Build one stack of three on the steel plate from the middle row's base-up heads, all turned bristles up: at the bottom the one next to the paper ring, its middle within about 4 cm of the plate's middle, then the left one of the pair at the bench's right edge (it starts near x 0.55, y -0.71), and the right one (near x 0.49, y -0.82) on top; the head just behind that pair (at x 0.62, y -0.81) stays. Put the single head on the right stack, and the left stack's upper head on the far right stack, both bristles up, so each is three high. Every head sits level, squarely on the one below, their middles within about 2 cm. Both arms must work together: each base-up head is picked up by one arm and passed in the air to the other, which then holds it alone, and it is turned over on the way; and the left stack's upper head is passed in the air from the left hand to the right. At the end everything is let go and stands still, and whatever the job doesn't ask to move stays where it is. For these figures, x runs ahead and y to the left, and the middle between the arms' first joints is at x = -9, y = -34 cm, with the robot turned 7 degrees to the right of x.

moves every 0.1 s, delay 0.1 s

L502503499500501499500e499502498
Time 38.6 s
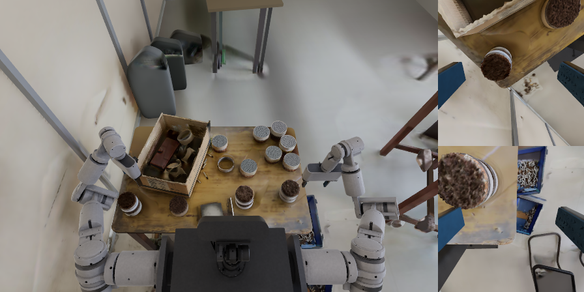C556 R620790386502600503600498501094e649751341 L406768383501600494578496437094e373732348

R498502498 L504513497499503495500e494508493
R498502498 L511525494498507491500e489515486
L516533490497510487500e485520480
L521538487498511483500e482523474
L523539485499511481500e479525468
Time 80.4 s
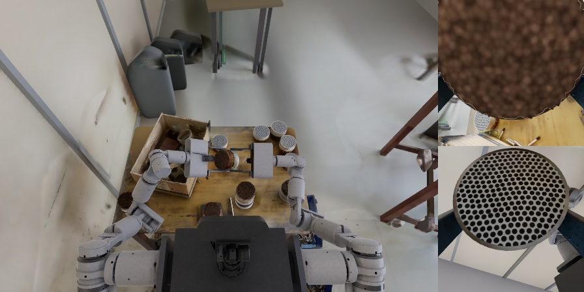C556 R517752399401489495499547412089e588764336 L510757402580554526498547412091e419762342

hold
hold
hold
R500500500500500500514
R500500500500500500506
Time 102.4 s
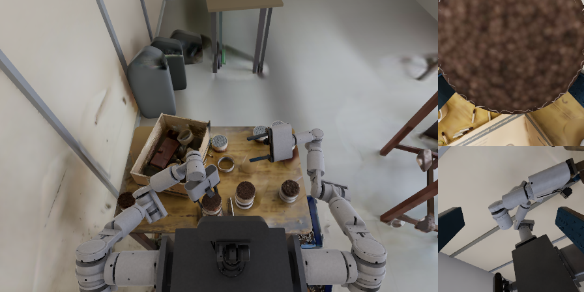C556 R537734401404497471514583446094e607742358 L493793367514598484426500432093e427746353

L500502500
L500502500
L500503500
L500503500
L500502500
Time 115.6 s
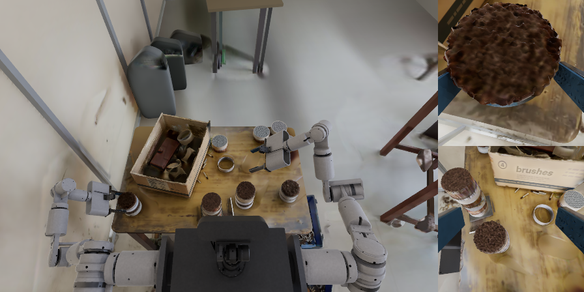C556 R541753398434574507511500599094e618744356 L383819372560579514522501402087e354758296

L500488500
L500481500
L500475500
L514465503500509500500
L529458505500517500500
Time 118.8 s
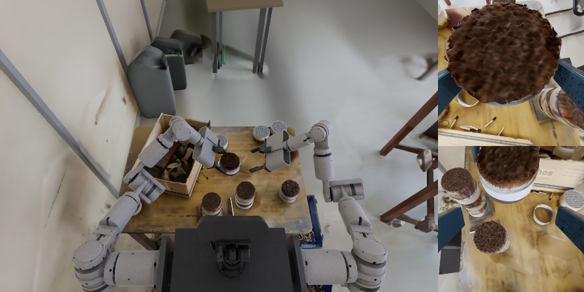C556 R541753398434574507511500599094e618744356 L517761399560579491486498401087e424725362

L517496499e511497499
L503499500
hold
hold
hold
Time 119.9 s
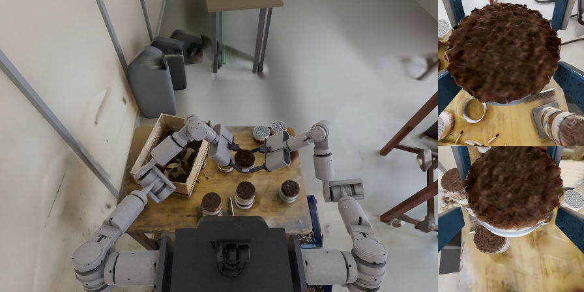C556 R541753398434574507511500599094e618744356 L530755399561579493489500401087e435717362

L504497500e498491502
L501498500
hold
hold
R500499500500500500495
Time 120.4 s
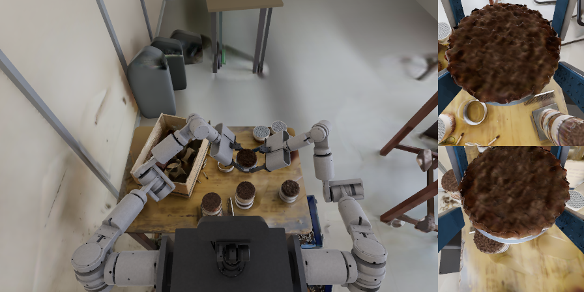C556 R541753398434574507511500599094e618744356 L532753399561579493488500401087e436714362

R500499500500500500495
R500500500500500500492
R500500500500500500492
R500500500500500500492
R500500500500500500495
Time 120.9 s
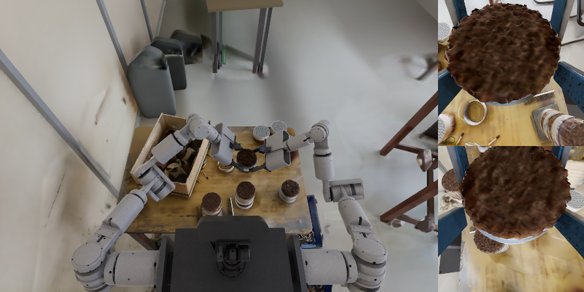C556 R541753398434574507511500599089e618744356 L532753399561579493488500401087e436714362

R500500500500500500495
R500500500500500500506
hold
hold
hold
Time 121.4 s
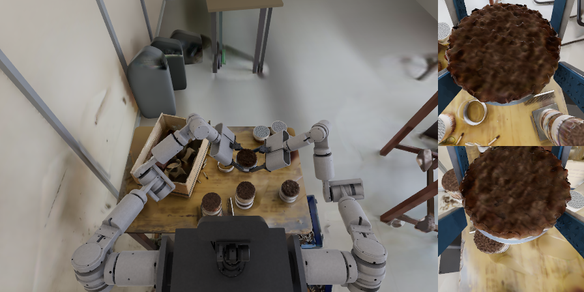C556 R541753398434574507511500599089e618744356 L532753399561579493488500401087e436714362

L500500500500500500514
L500500500500500500508
hold
hold
hold
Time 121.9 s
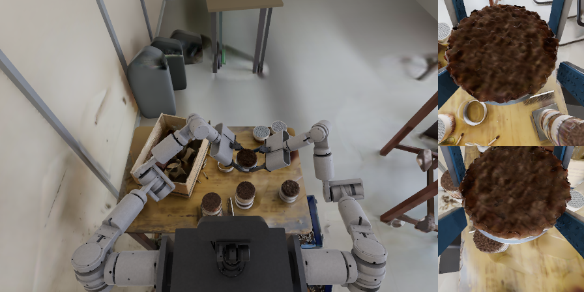C556 R541753398434575507511500599089e618744356 L532753399561579493488500401094e435714362

hold
L494496501
L487491502
L477484503
L470479504
L474479497
L480480489
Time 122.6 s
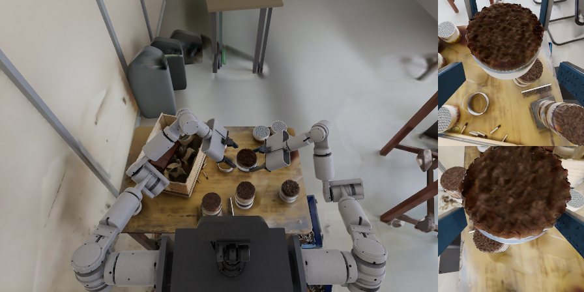C556 R541753398434575507511500599089e618744356 L522746400561579493488500401094e429713364

L485485489
L488489492
L494495497
L498499499
hold
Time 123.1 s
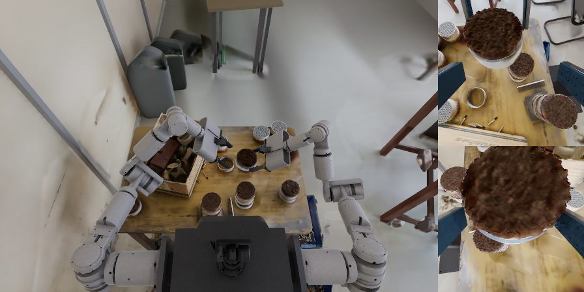C556 R541753398434575507511500599089e619745355 L516740396561579493488500401094e423712364

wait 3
R506506501e505505496
R523523504499500502500e518516489
R545544506497500503500e533528477
R564561503497501502500e545533466
R578570497498501502500e552534457
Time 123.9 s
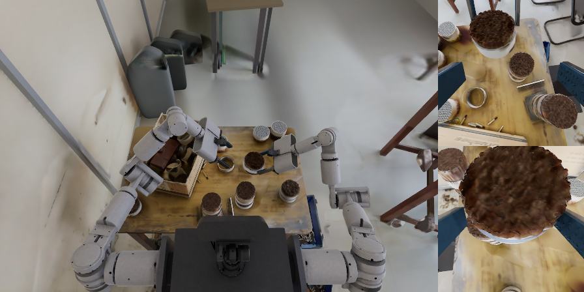C556 R554766400432573506510502599088e628752349 L516740396561579493488500401094e423712364

R587572489e554529450
R587566482500502499500e552520449
R579555479501502497500e545512453
R564540481501501496500e535505463
R539522487e521501478
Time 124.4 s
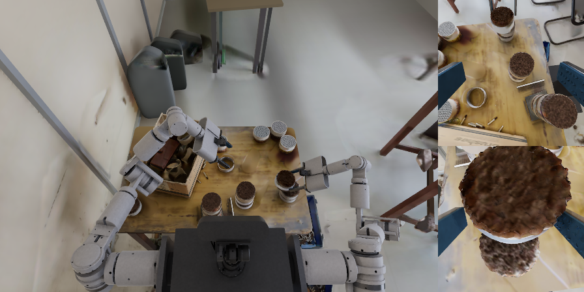C556 R596799393433574507511501599088e652763326 L516740396561579493488500401094e423712364

R515508494e508500491
R503502499
hold
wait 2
R500502500
R500504500
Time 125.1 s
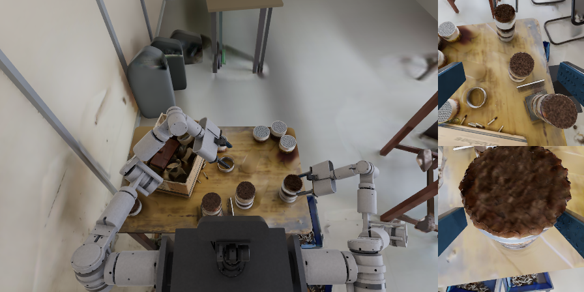C556 R603803391434575507512500599088e657763321 L516740396561579493488500401094e423712364

R500505500
R500504501
R500504501
R500504500
R501503500
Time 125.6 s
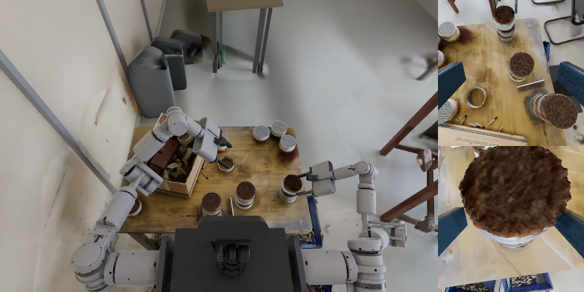C556 R604805392434575508512500599088e657764321 L516740396561579493488500401094e423712364

R501503500
R500503501
R500502501
R500502500
R500503500
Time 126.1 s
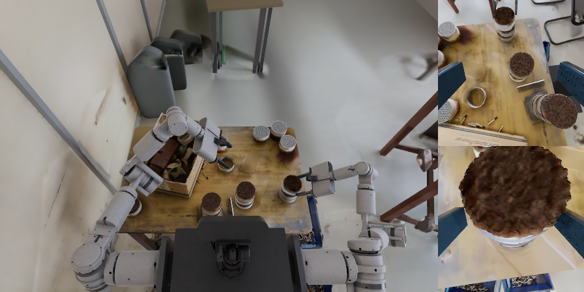C556 R604806392434575507512500599088e657764321 L516740396561579493488500401094e423712364

R500503500
R500502500
R500502500
R501503501
R500503501
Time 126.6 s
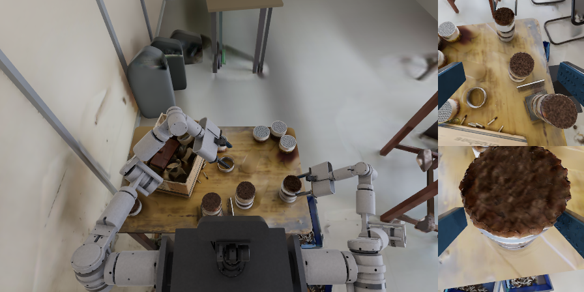C556 R604807392434574508512500599088e656764321 L516740396561579493488500401094e423712364

R500502500
hold
hold
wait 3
R500501500501500500514
R501501500501500500506
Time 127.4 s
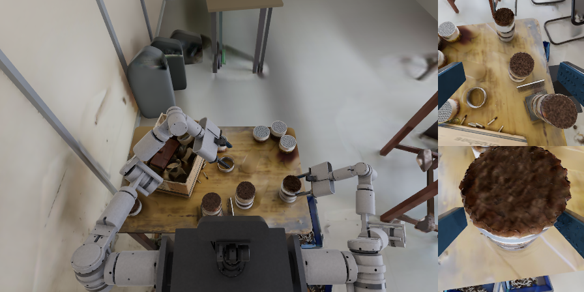C556 R603807392433574508512500599090e656764321 L516740396561579493488500401094e423712364

hold
hold
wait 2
R505502500
R511504499
R510504499
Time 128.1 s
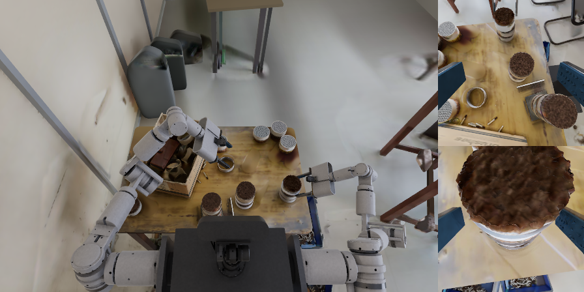C556 R605808392433574508511499599094e657764320 L516740396561579493488500401094e423712364

R510497499
R511490498
R511478498
R509467499
R505466500
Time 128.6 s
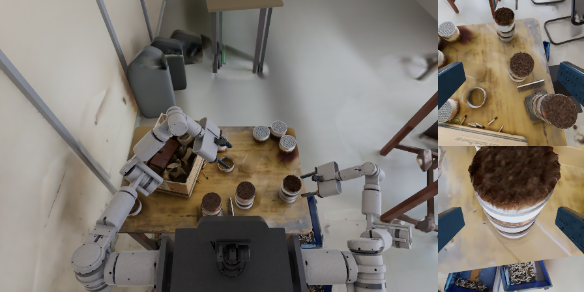C556 R610803391434574508512500599094e660762320 L516740396561579493488500401094e423712364

R502470501
R500483501
R500495500
hold
hold
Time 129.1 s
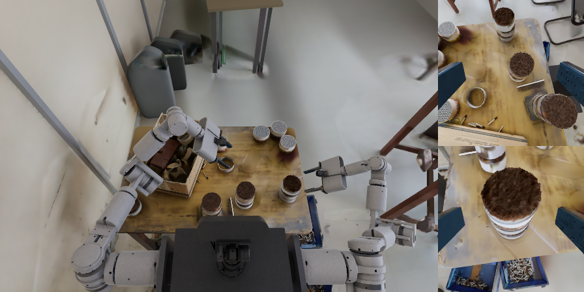C556 R611792391433574509512499599094e662758323 L516740396561579493488500401094e423712364

hold
hold
hold
hold
hold
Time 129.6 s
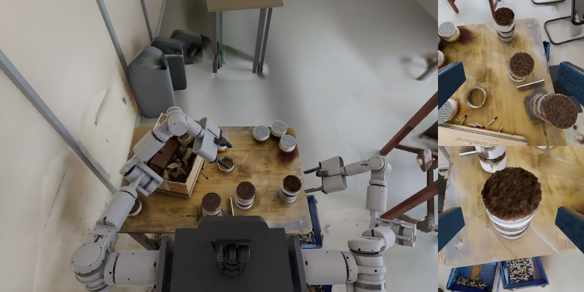C556 R611792391433574509512499599094e662758323 L516740396561579493488500401094e423712364

hold
hold
hold
hold
hold
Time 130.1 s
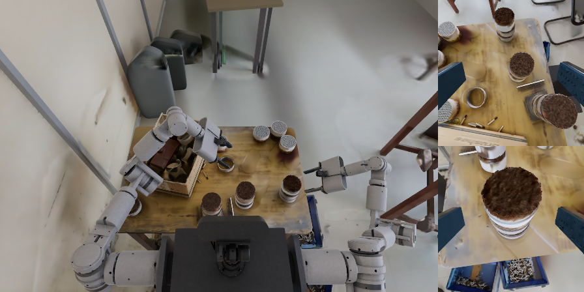C556 R611792391433574509512499599094e662758323 L516740396561579493488500401094e423712364

done
